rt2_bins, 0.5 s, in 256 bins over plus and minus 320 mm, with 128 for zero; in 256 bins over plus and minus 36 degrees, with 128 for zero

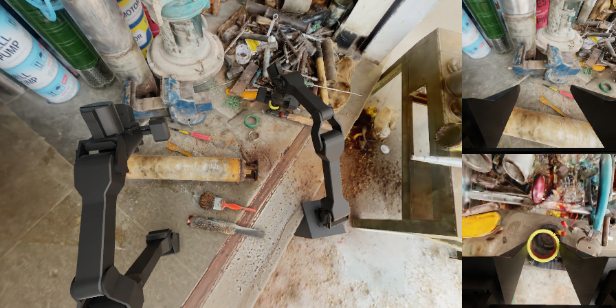R 542 -224 37, 31 -14 -94, -41 -91 0, 48. L 355 305 280, 77 0 -64, 0 -100 1, 86. Camera 37 90 766, 35 -8 -93, -15 -99 3

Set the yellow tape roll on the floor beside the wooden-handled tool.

0 125 129 137 128 128 128 238 128 128 128 128 128 128 1
